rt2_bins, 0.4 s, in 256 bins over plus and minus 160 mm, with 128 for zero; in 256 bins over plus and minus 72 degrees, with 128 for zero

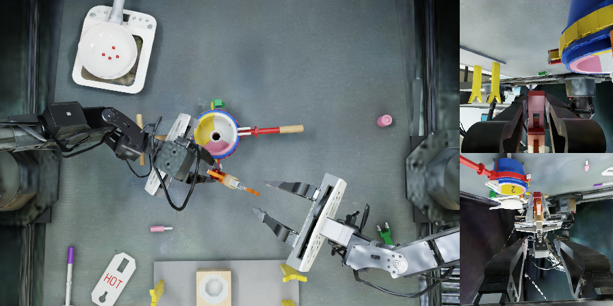R -30 -52 208, 36 78 -50, -91 42 0, 38. L 10 36 113, -36 -78 -50, 91 -42 0, 17. Camera 0 7 849, 7 0 -100, 0 -100 0

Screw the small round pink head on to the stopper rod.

0 170 89 114 122 153 91 67 128 128 128 128 128 128 246
